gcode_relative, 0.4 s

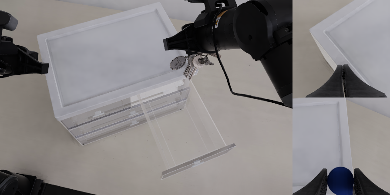R 349 -75 331, 51 33 -79, 49 -87 -4, 31. L 266 263 282, 64 -7 -77, -10 -99 1, 0. Camera 12 -49 708, 44 9 -89, 21 -98 0

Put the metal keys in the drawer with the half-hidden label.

T1 G91 G1 X-41.1 Y19.9 Z-2.7 A-2.7 B-1.0 C10.4 S0.0
